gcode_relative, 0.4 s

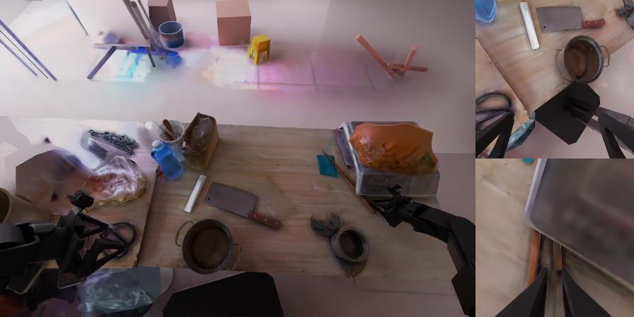R 421 -679 13, 58 18 -79, 30 -96 0, 16. L 475 147 261, 6 -53 -84, -71 -62 34, 92. Base. Camera 354 -121 745, 46 -12 -88, -24 -97 1

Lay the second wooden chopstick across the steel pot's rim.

T1 G91 G1 X4.9 Y1.9 Z-0.7 A0.1 B0.0 C0.8 S15.9
T2 G91 G1 X0.0 Y0.0 Z0.0 A0.0 B0.0 C0.0 S91.5
M100 (base) 0.0 0.0 -0.2
